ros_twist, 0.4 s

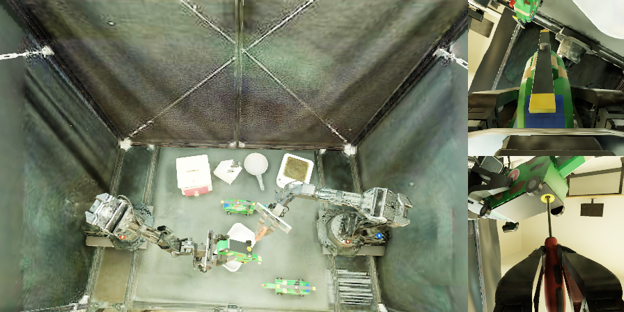R -61 -90 246, -76 56 -33, -58 -81 -5, 13. L -106 1 180, -2 -99 -10, 90 3 -44, 52. Camera -216 -3 1244, 43 1 -90, 3 -100 0

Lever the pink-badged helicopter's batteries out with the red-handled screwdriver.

right_twist: {linear: {x: 0.001, y: 0.005, z: 0.001}, angular: {x: 0.33, y: -0.27, z: 0.62}}
right_gripper: {position: 0.000}
left_twist: {linear: {x: -0.001, y: 0.000, z: -0.002}, angular: {x: 0.00, y: 0.00, z: 0.00}}
left_gripper: {position: 0.011}
